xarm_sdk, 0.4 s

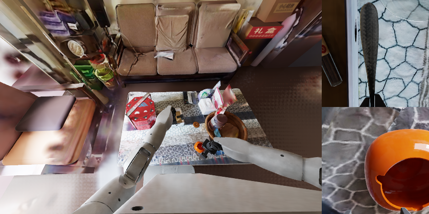R 292 -296 100, 1 -1 -100, 72 70 0, 36. L 511 -42 105, -11 -18 -98, -99 -11 13, 4. Base. Camera 158 59 997, 52 1 -86, -1 -100 -2
right.set_servo_cartesian([292.3, -296.5, 99.7, -179.9, 0.5, 134.3])
right.set_gripper_position(338)
left.set_servo_cartesian([511.3, -41.6, 104.9, 172.3, -9.3, -82.4])
left.set_gripper_position(40)
base.move(0.0, 0.0, 0.0)

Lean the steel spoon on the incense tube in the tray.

right.set_servo_cartesian([292.3, -296.5, 99.7, -180.0, 0.6, 134.2])
right.set_gripper_position(355)
left.set_servo_cartesian([536.0, -50.9, 98.5, 172.1, -9.1, -82.4])
left.set_gripper_position(0)
base.move(-0.1, 0.0, 0.0)
